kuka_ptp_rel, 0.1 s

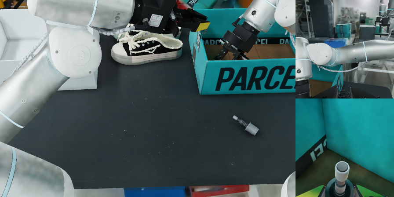R joints -66 49 -19 48 -68 -7 -31, 858 -214 34, -36 53 -77, 83 56 0, 31. L joints 46 68 14 117 89 39 -54, 676 -93 369, 21 -92 -34, -97 -23 0, 15. Camera 57 43 813, 66 -1 -75, -1 -100 1

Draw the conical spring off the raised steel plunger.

R: PTP_REL {A1 0.10, A2 -0.02, A3 -0.08, A4 -0.07, A5 -0.04, A6 0.05, A7 -0.04}
R: GRIP(43.9)
L: GRIP(11.8)
